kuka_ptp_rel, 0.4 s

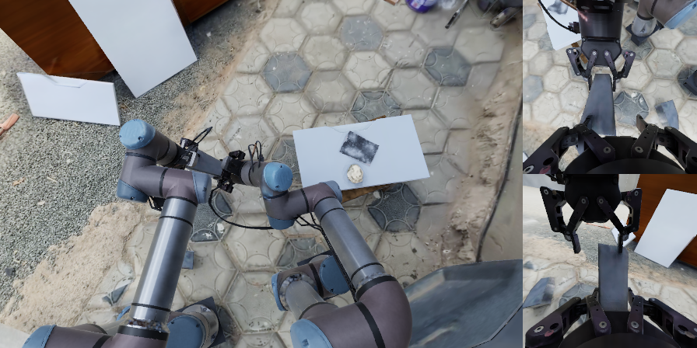R joints 86 -104 137 -158 -59 -227, 455 -15 324, 52 48 -71, 76 -63 13, 59. L joints 61 -91 101 -106 -104 -81, 474 71 365, -3 -24 -97, -79 60 -13, 88. Camera 64 -19 1343, 30 -11 -95, -35 -94 0

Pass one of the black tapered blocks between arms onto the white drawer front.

R: PTP_REL {A1 -16.53, A2 -13.32, A3 -0.08, A4 20.20, A5 1.31, A6 -8.58}
R: GRIP(18.7)
L: PTP_REL {A1 8.86, A2 -4.20, A3 13.86, A4 -4.64, A5 -4.84, A6 5.39}
